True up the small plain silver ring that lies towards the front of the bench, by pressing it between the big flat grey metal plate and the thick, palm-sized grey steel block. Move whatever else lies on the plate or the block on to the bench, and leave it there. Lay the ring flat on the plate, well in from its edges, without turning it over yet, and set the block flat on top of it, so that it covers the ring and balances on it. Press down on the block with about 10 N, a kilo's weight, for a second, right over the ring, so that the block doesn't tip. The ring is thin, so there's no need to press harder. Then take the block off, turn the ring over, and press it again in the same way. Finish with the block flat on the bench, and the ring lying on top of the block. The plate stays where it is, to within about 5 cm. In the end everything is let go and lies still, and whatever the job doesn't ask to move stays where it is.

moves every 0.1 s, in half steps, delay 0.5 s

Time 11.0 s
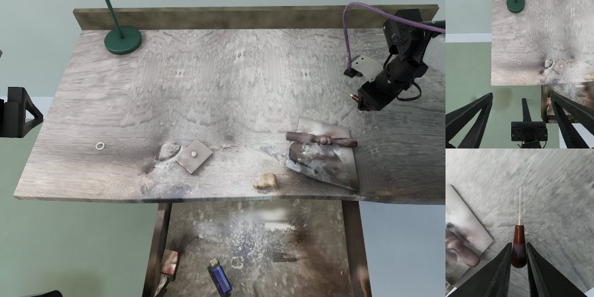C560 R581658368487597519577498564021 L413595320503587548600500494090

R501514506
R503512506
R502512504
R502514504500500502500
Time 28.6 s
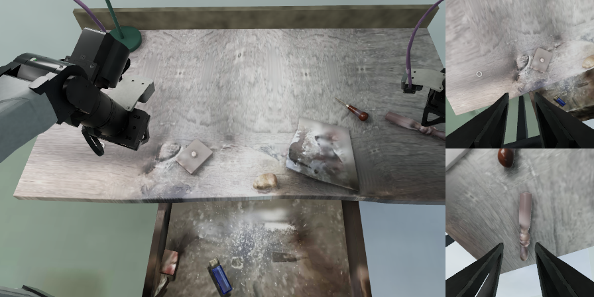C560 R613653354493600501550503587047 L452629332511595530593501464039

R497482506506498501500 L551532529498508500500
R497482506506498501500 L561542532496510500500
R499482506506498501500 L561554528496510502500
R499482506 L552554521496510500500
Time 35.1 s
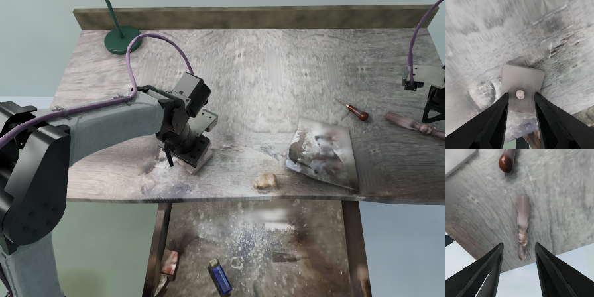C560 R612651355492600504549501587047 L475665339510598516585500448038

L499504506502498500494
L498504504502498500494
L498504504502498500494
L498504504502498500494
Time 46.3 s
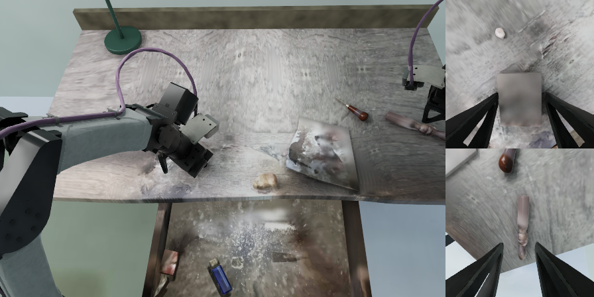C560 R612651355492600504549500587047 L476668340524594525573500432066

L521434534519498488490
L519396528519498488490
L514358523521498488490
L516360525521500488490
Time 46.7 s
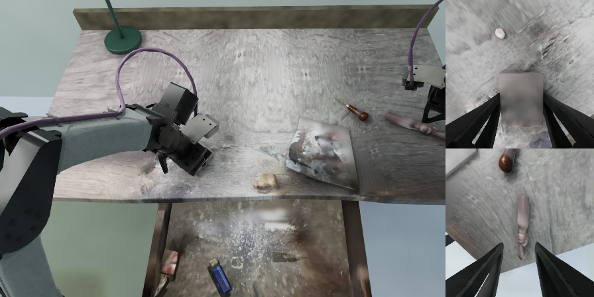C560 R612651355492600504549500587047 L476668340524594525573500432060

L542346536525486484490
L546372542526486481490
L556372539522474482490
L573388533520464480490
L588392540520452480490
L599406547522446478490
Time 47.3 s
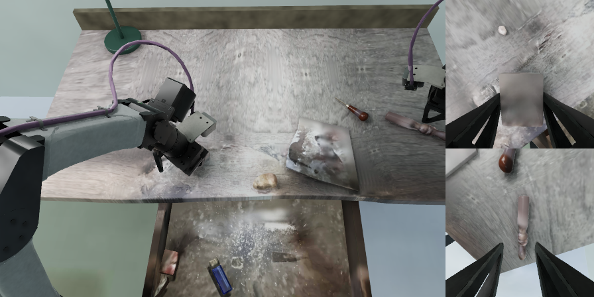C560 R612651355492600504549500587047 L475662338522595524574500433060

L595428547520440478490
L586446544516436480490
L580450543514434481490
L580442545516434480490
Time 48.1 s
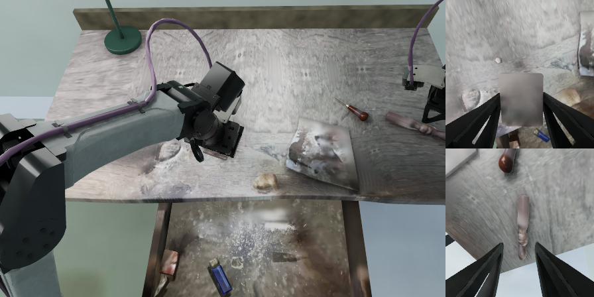C560 R612651355492600504549500587047 L494652342515593534593498464060

L548488524513446493490
L522508518510462499490
L505516516510474503490
L498502518510484503490
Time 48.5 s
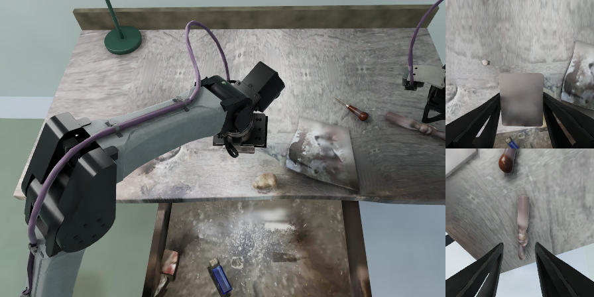C560 R612651355492600504549500587047 L507652345508592539600494492060

L500486526516490501490
L502480524514494499490
L504480522514496499490
L504478522514496499490
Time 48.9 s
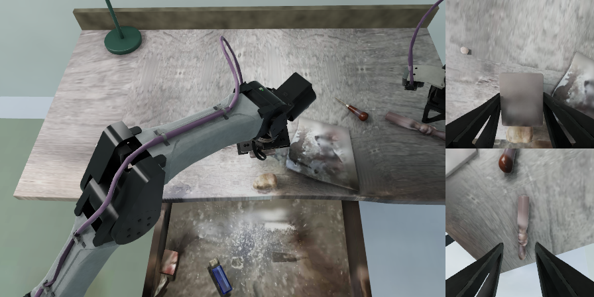C560 R612651355492600504549500587047 L515660345500593538599495513060

L503484516510498499490
L505482514508500499490
L505484512508500499490
L505488508504502500490
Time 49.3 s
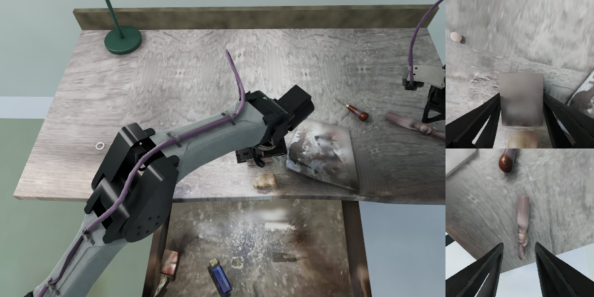C560 R612651355492600504549500587047 L513666344496593535599499516060

L504494504
L504498502500504500490
L502502498
L502504498498504500490
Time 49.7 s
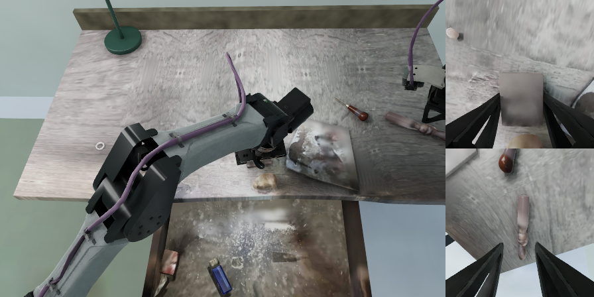C560 R612651355492600504549500587047 L513668343495594534599500516060

L502504498
L502504498
L502504498
L502504498
L502504498
L502504498
L502502498
L502504498
L502504498
L502504498
L502504498
L502504498
L502504498
L502502498498502500522
L502502498498502500522
L502502498500500500520
L496504496
L494504497
L494504497
L496464498502498500500
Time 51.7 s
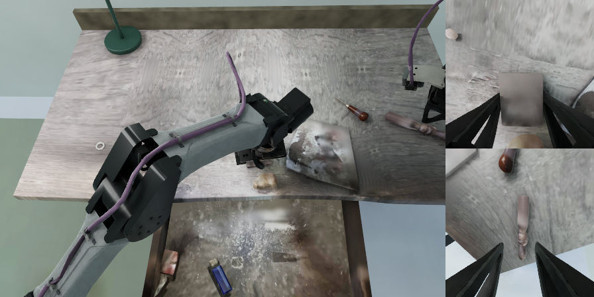C560 R612651355492600504549500587047 L513668344496594534599499515071

L500424500506498495500
L480392502511500493500
L462358506517500488500
L437368512519500490500
L422394523521500490500
L414436526522500494500
L438462524518502498500
L446462525520502498465
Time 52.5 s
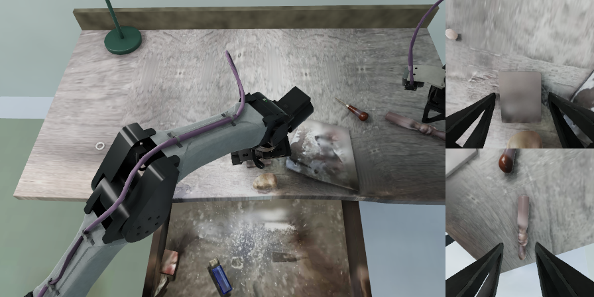C560 R612651355492600504549500587047 L512666342496594534599499514081

L446452529524504496465
L426446527526502496481
L443440531524500496500
L443442537526502496500
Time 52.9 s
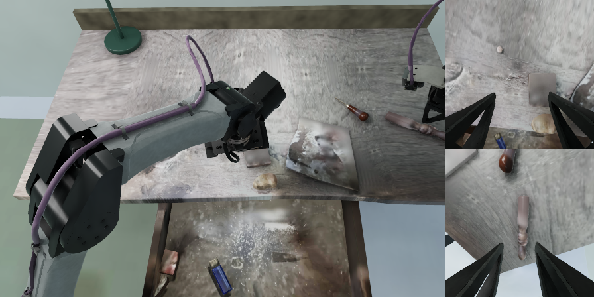C560 R612651355492600504549500587047 L498656342497593537599497514081

L441448534526504498500
L420456525524502500500
L440450528524500498500
L443448533526502498500
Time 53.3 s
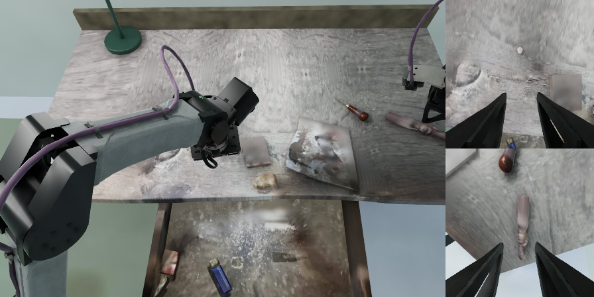C560 R612651355492600504549500587047 L487658342497592539599498513047

L441450532526504498500
L422454529524504500500
L440452530522502498500
L446450529524504498500
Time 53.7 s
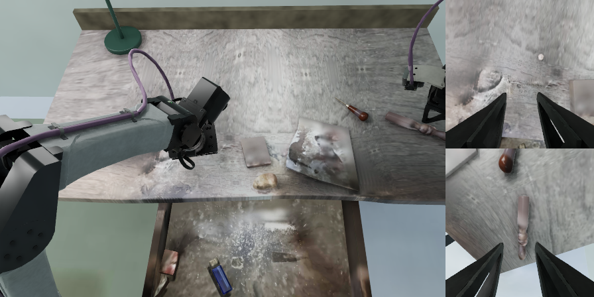C560 R612651355492600504549500587047 L477657343497590543599498512047

L444452527524506498500
L426456525524506498500
L442454527522504498500
L444454529522506498500
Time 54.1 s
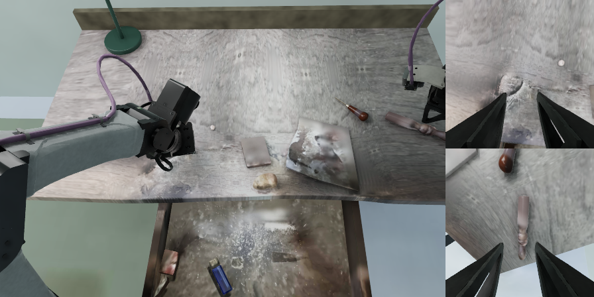C560 R612651355492600504549500587047 L463657345495588547599499512047

L444454529524506500500
L426458527524506500500
L440456528522504500500
L444452529524506500500
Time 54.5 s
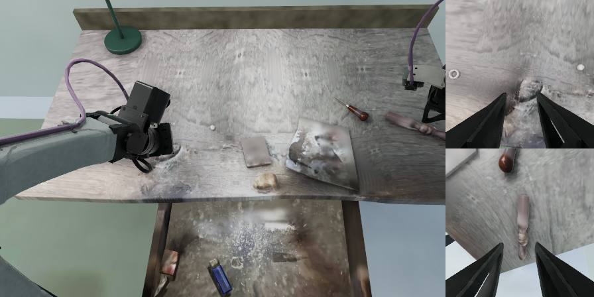C560 R612651355492600504549500587047 L453657345495586550599499510047

L442452529524508500500
L426454527524508500500
L440454528524506502500
L444460529524508502500
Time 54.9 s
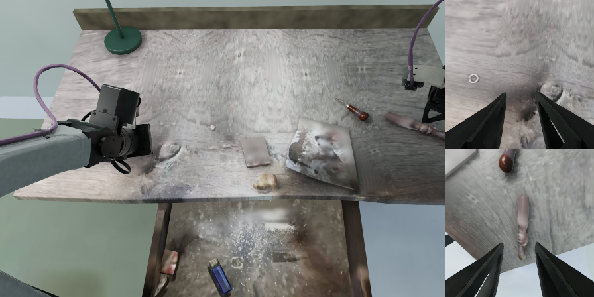C560 R612651355492600504549500587047 L441657346495584553600500510047

L444464529524510502500
L440466528524508502500
L448482529522506502500
L471496529522508502500
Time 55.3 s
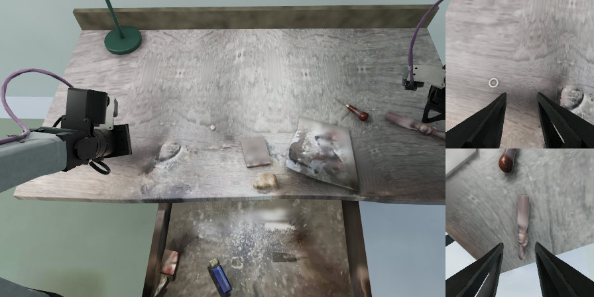C560 R612651355492600504549500587047 L428656347494582557600500510046

L482506528520508502500
L490502525516504501500
L494496527516502501500
L499490530516502501500
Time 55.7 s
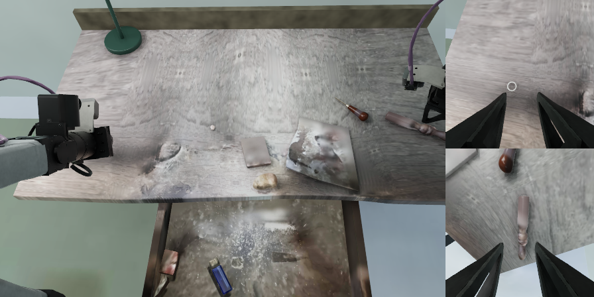C560 R612651355492600504549500587047 L417658348495580560600500509046

L498496526514500501500
L496500520512500501500
L496496520512500501500
L496494520512500501500
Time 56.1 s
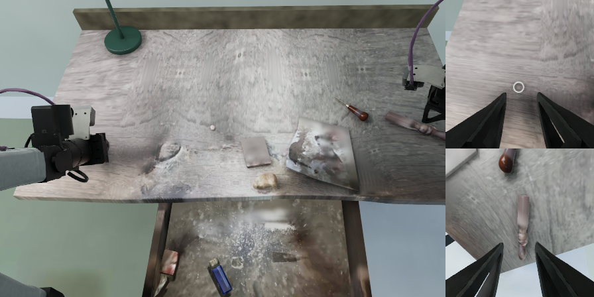C560 R612651355492600504549500587047 L414663348496579561600500506046

L496492522512500501500
L496492522512500501500
L496488520512498501500
L496486518510498501500
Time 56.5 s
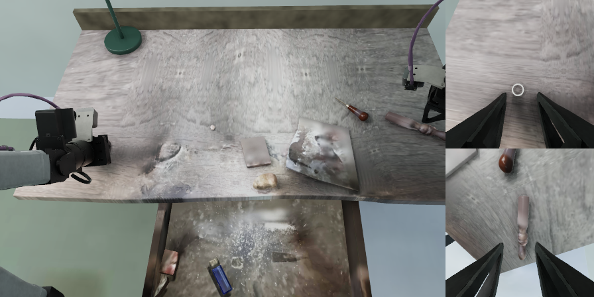C560 R612651355492600504549500587047 L414666348496578562600500505046

L495486514508498501500
L497486514508498499500
L497486512508498499500
L497486512506498499500
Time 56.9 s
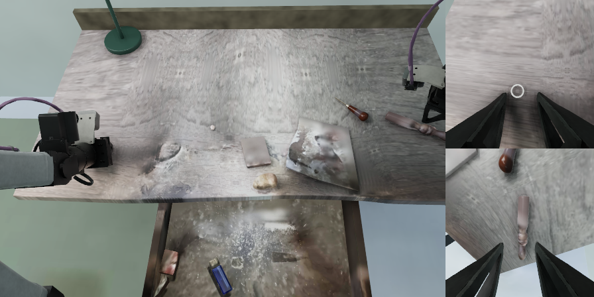C560 R612651355492600504549500587047 L414668349497577564600500505046

L497486512506498499500
L497486512506498499500
L497486512506498499500
L497486512506498499500
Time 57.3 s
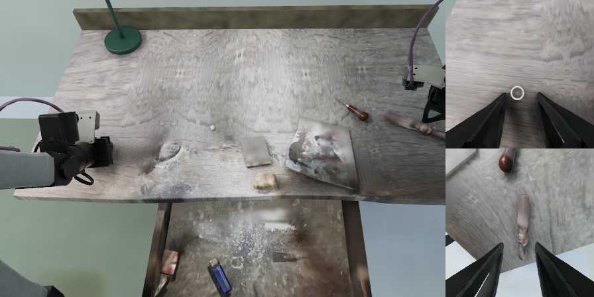C560 R612651355492600504549500587047 L414668350496576564600500505046

L497486512506498499500
L497486512506498499500
L497486512506498499500
L497486512506498499500
L497486510506498501500
L497488510
L497488510
L497488508
L497490508
L497490508
L497490508
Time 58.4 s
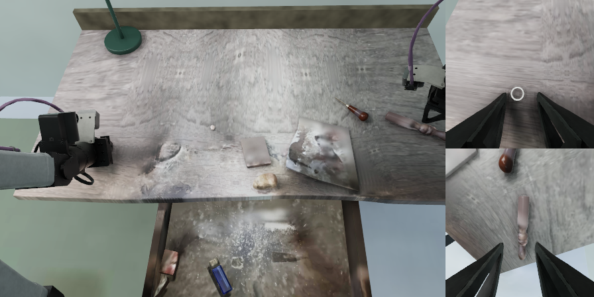C560 R612651355492600504549500587047 L414668350496576565600500505046

L493492509
L489494509
L489494509
L493496509
L499496508
L499496508
L499494508
L499494508
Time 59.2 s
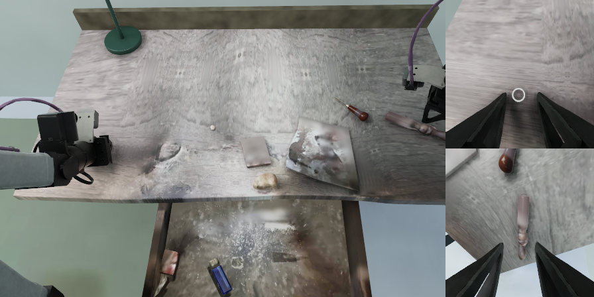C560 R612651355492600504549500587047 L414667350496575566600500505046

L499494508
L499494508
L499494508
L499494506
L501494506
L500496504
L500496502
L500496502
L500496502
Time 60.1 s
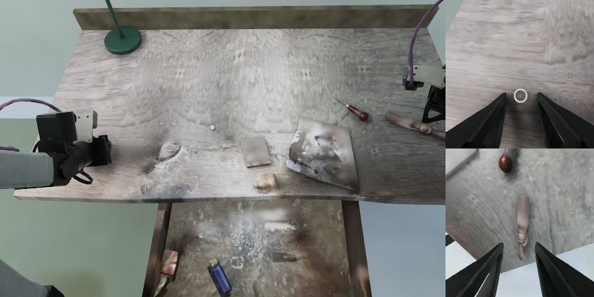C560 R612651355492600504549500587047 L413667351496575566600500506046

L500496502
L500496502
L500496502
L500496502
L500498502
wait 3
L500508498498502500500
L500516498
L500522496496502498500
L501526494
L501520494
L501520490492500499500
L501512490494500499500
L501502492496500498500
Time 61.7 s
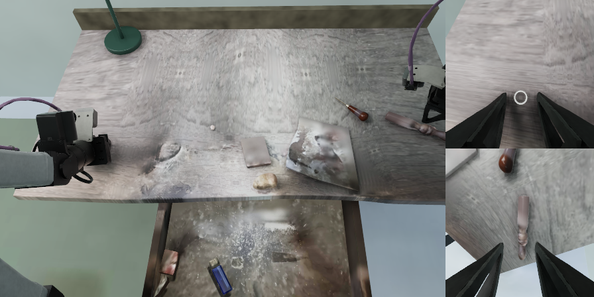C560 R612651355492600504549500587047 L413667351496574567600501506046

L501502492496500498495
L501502492496500498495
L501502490496500498494
L501502492496500498494
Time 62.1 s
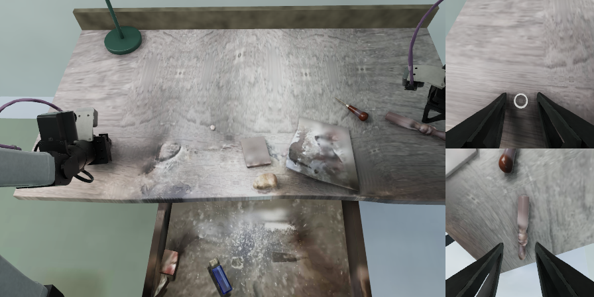C560 R612651355492600504549500587047 L413668352496573568600501506046

L501502492496500498494
L501502490496500498494
L501502490496500498494
L501502492496500498494
L501502492496500498494
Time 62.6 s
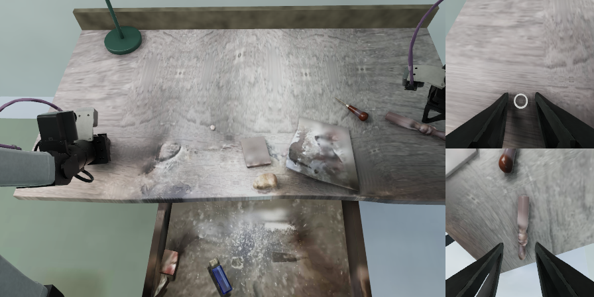C560 R612651355492600504549500587047 L413668353496573568600501506041

L501502490496500498494
L501502490496500498494
L501502490496500498494
L501502492496500498494
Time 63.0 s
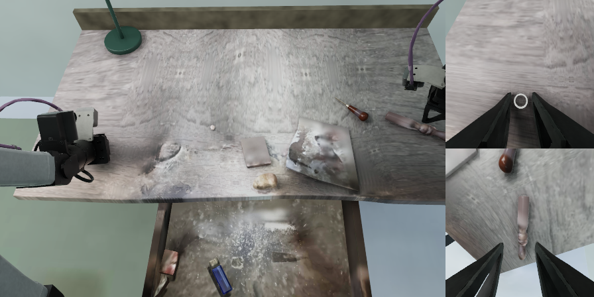C560 R612651355492600504549500587047 L413668353496574568600501506032

L501502492496500498494
L501502492496500498494
L501502490496500498495
L501502492496500498507
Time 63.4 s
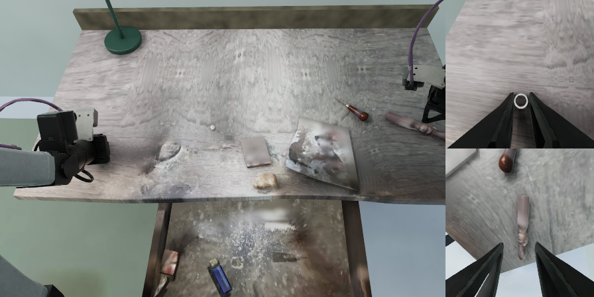C560 R612651355492600504549500587047 L413668353496574568600501506022

L501502492
L501502492
L501502492
L501502492
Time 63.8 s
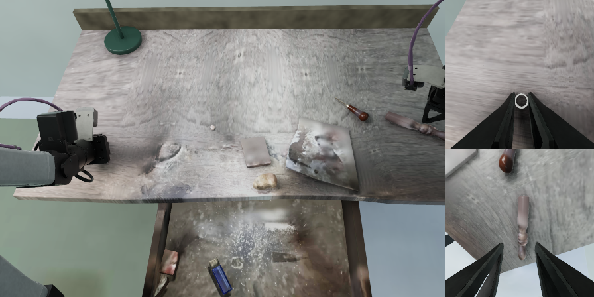C560 R612651355492600504549500587047 L413668353496574568600501506020

L501502492
L501504494
L502502496
L502502496
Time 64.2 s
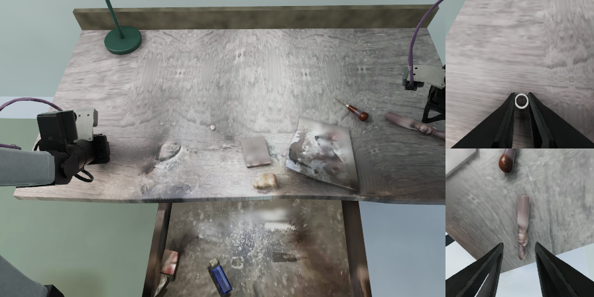C560 R612651355492600504549500587047 L413668352496574567600501506020

L502502496
L502502496
L500502498
L500502498
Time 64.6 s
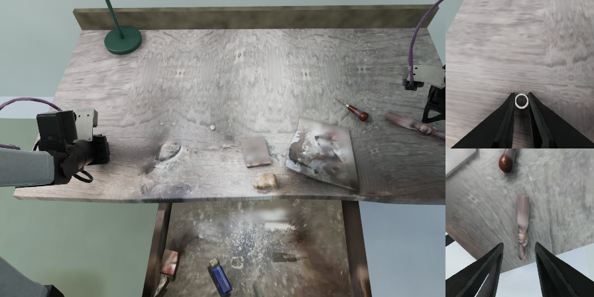C560 R612651355492600504549500587047 L413668352496575567600500505020

L502502498
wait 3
L500464498504500500500
L500426500506500501500
L518392496508504501500
L538378494508508499500
L564416492502512500500
L585460488498516498500
L591496488494516499500
L559506490494508501500
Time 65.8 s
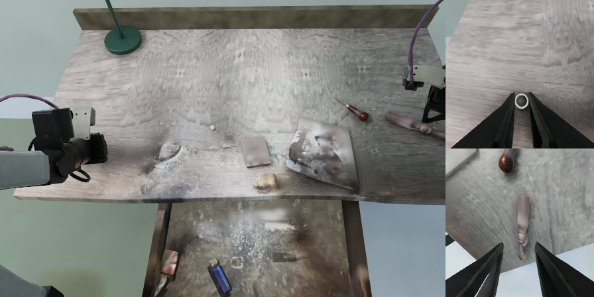C560 R612651355492600504549500587047 L413662351496574567600500505020

L556494499500508500500
L565486504504508500500
L579480507506512499500
L565478510508508499500
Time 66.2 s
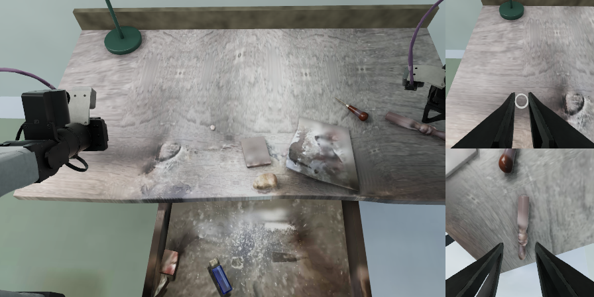C560 R612651355492600504549500587047 L423647350503571570600499497020

L561478512508508499500
L565480510508508499500
L579478511508510499500
L565484510506508499500
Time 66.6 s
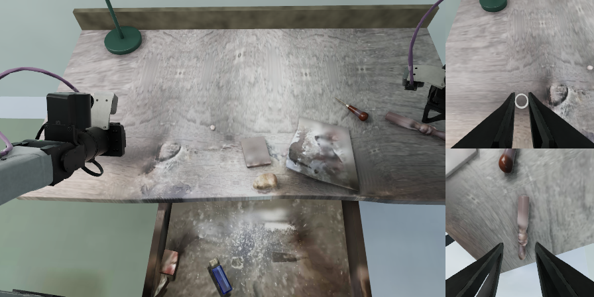C560 R612651355492600504549500587047 L432649348507574567600499490020

L563488512504508500500
L567496510502508500500
L581498509502512500500
L567498506504510500500
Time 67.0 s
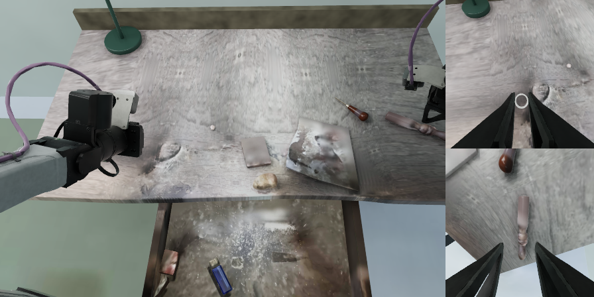C560 R612651355492600504549500587047 L444647347514573567598499482020

L565498508504508500500
L571496509504508500500
L585494512504512500500
L569496508504510500500
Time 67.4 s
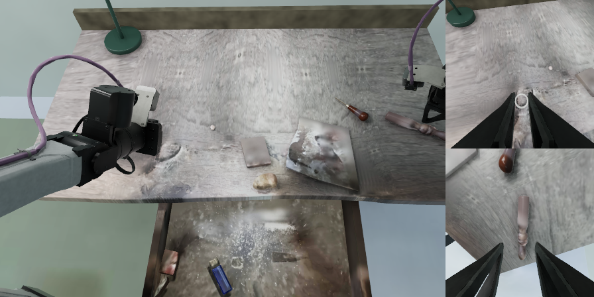C560 R612651355492600504549500587047 L457644347521571567596498472020

L567500508504508500500
L571504505504510500500
L587504508504512500500
L571502507504510500500
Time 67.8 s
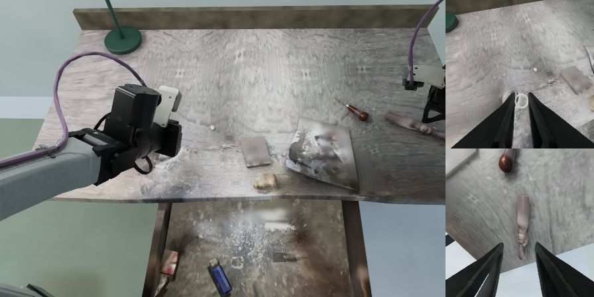C560 R612651355492600504549500587047 L469644346527571565593498464020

L571502507504510500500
L573504507504510500500
L587508508504512500500
L571510503502510502500
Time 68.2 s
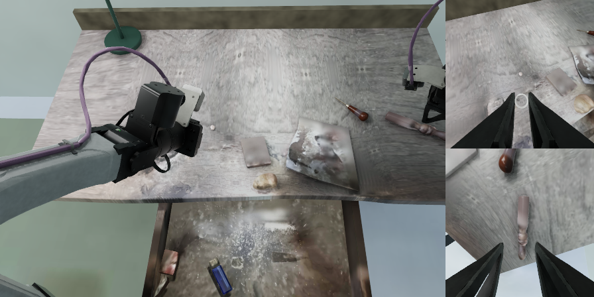C560 R612651355492600504549500587047 L480643346532570564590498457020

L573512503502510502500
L575514503502512502500
L589516506504514500500
L569516504504512502500
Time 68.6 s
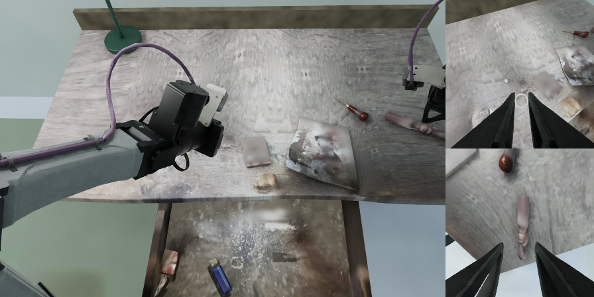C560 R612651355492600504549500587047 L490643346537569562587498451020

L572516499504514502500
L578514501504514502500
L595516503504518500500
L572518501504514502500
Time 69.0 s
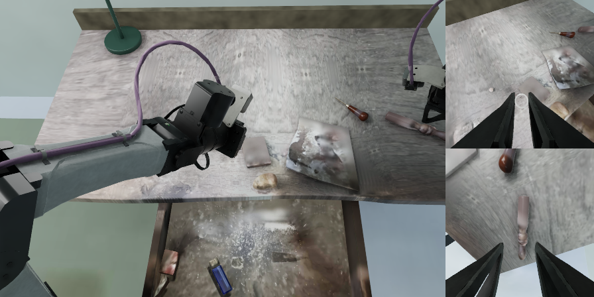C560 R612651355492600504549500587047 L504643345542569559583498444020

L574522493502516502500
L578524495502518502500
L596524497502520502500
L576524495502518502500
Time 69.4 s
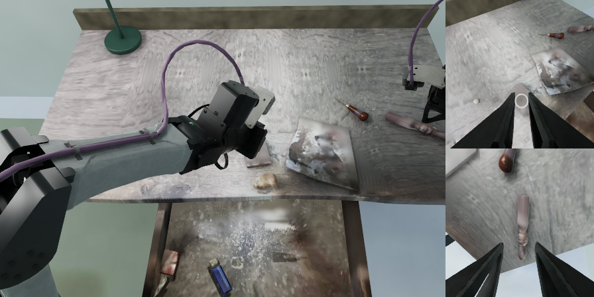C560 R612651355492600504549500587047 L515644345546568557579498438020

L575526489502518502500
L579528491502520502500
L594526495502520502500
L596538493502522504500
